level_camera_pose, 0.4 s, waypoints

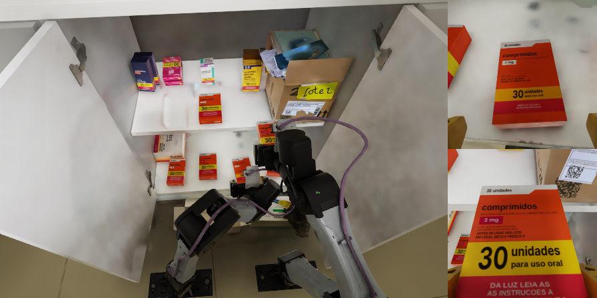R 140 565 399, -7 52 85, 100 -2 9, 77. L 83 875 448, -15 51 85, 99 3 16, 93. Camera 938, -1 82 57, 100 1 0
R535641350493552585600498509077 L521719362485551585599503516093

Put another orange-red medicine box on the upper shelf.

R521641366495552585600499507074 L520727371485551585599502516094
